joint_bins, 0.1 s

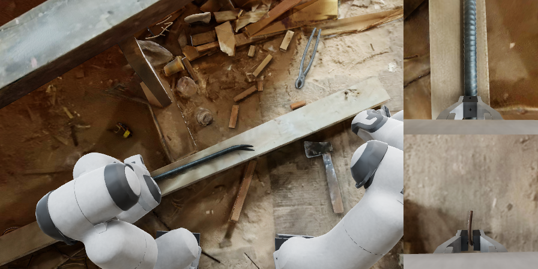R joints -26 43 -7 -117 13 158 84, 466 -554 35, -2 1 -100, -99 -12 2, 6. L joints 32 19 -6 -170 -12 190 -29, 251 372 76, 1 1 -100, 92 38 1, 0. Camera 152 14 1317, 24 11 -97, 5 -99 -10

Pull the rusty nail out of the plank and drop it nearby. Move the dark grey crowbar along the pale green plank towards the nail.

128 128 128 128 128 128 128 0 128 127 128 127 128 127 128 0
